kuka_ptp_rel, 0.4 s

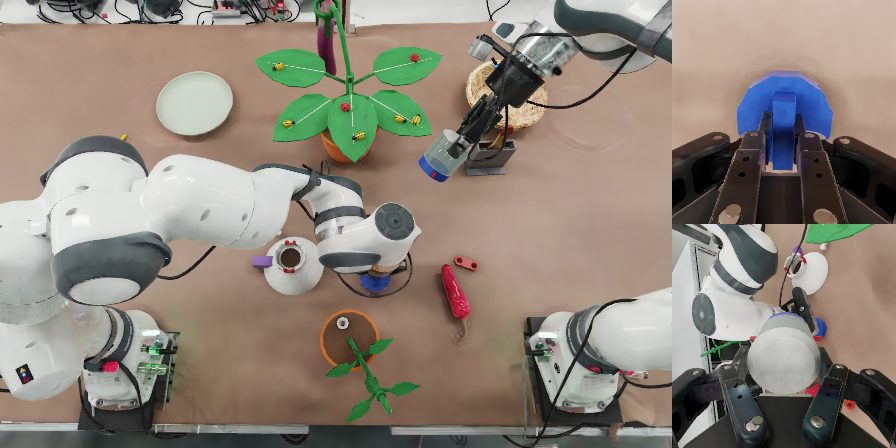R joints 15 -16 7 -127 45 93 -51, 308 -191 393, -45 55 -70, 72 -24 -65, 65. L joints -61 33 -15 -111 12 142 -85, 155 -71 48, 0 2 -100, 4 -100 -2, 15. Camera -84 17 1053, 35 1 -94, 0 -100 -1

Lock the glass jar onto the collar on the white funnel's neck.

R: GRIP(24.8)
L: PTP_REL {A1 0.04, A2 0.05, A3 -0.02, A4 0.07, A5 0.02, A6 -0.04, A7 0.02}
L: GRIP(0.1)
